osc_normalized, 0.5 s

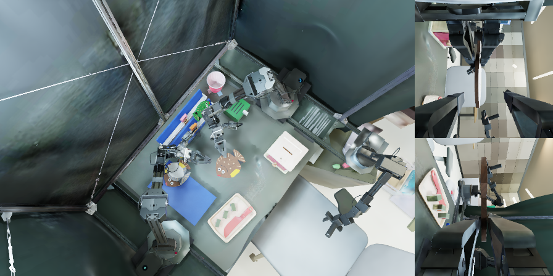R 37 -17 202, -88 48 0, 1 2 100, 7. L 79 48 214, -88 -47 0, 0 1 100, 56. Camera -40 195 1511, 14 -17 -97, -78 -62 -1

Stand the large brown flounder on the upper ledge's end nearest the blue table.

[0.011, -0.002, -0.001, 0.000, 0.000, 0.000, 1.00, 0.001, -0.001, 0.000, 0.000, 0.000, 0.000, -0.88]
